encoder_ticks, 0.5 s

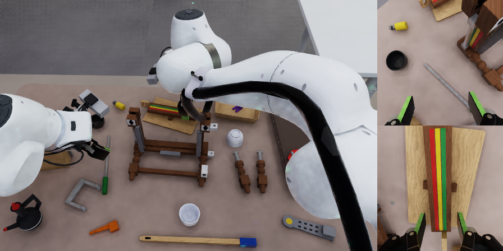R joints 25 40 10 -73 -6 114 -43, 641 -29 39, 0 0 -100, 98 -20 0, 56. L joints -21 -16 -1 -158 1 171 16, 468 222 86, 44 -18 -88, -57 -81 -12, 87. Camera 12 -52 743, 63 2 -78, 3 -100 0
2331,2507,2157,1218,1975,3345,1558,56,1812,1870,2034,255,2057,3994,2232,87

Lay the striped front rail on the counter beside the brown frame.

2330,2513,2157,1210,1976,3360,1557,16,1812,1870,2034,255,2057,3994,2232,87
